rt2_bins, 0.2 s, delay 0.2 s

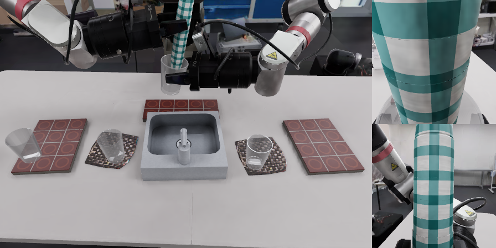R 260 10 380, -19 97 14, 98 19 -3, 32. L 260 -11 255, -12 -99 -8, -99 12 -4, 66. Camera 811 32 600, -72 -1 -69, -2 100 0

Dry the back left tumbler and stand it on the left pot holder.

0 133 121 128 120 104 116 255 128 134 128 129 129 135 184
